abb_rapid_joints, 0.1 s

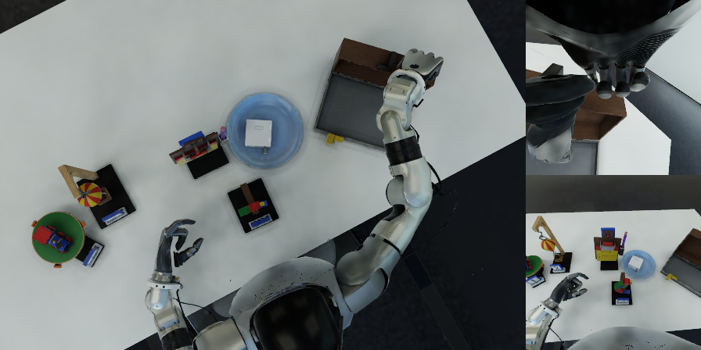R joints -47 -64 32 34 -51 31 62, 316 -415 162, -17 -5 -98, -59 80 6, 80, tips -15 -45 139, -18 -143 132, 5 -76 88, 19 -80 86, 30 -85 75. L joints 25 31 -5 0 -26 -30 -32, 202 122 118, 2 -99 10, 100 3 7, 32, tips -3 74 135, -5 120 135, 7 79 84, 22 81 85, 36 82 77. Camera 183 -22 1339, 6 -3 -100, -40 -92 0
T_ROB_R: MoveAbsJ [-47.2,-64.4,32.4,34.0,-51.4,31.3,62.0], vmax, fine, tool0;
T_ROB_R: g_MoveTo 80.4;
T_ROB_R: Set_thumb [-15.2,-44.9,138.9];
T_ROB_R: Set_index [-18.3,-143.3,131.5];
T_ROB_R: Set_middle [5.1,-76.0,87.5];
T_ROB_R: Set_ring [19.3,-79.6,85.6];
T_ROB_R: Set_little [30.3,-84.8,75.2];
T_ROB_L: MoveAbsJ [24.8,30.9,-4.6,-0.5,-26.1,-30.2,-32.3], vmax, fine, tool0;
T_ROB_L: g_MoveTo 31.8;
T_ROB_L: Set_thumb [-2.9,74.5,135.3];
T_ROB_L: Set_index [-4.6,119.7,134.6];
T_ROB_L: Set_middle [6.7,78.7,84.4];
T_ROB_L: Set_ring [21.6,81.0,84.6];
T_ROB_L: Set_little [35.6,81.8,77.0];

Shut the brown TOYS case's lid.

T_ROB_R: MoveAbsJ [-38.0,-68.6,28.1,20.8,-48.2,36.5,62.0], vmax, fine, tool0;
T_ROB_R: g_MoveTo 84.0;
T_ROB_R: Set_thumb [-15.1,-45.0,138.9];
T_ROB_R: Set_index [-17.9,-142.5,131.9];
T_ROB_R: Set_middle [5.1,-75.9,87.7];
T_ROB_R: Set_little [30.3,-84.9,75.1];
T_ROB_L: g_MoveTo 35.9;
T_ROB_L: Set_thumb [-2.9,74.6,135.2];
T_ROB_L: Set_index [-4.5,119.0,134.5];
T_ROB_L: Set_little [35.6,81.9,76.9];
